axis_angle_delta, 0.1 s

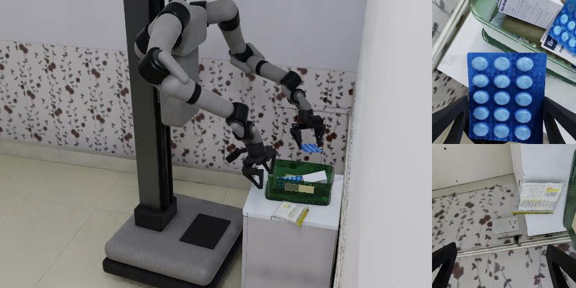R 435 -231 178, 32 4 -95, 8 100 6, 88. L 498 129 131, 29 -37 -88, -80 -60 -1, 72. Base. Camera 844 -1651 1091, -33 82 -47, 93 38 0

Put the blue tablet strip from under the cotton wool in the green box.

right position: 0.0 0.0 0.0; gripper: 9.0
left position: -1.6 -2.3 -0.7; rotation: 0.34 0.13 -0.93 5.4; gripper: 6.8
base: 0.0 0.0 0.0
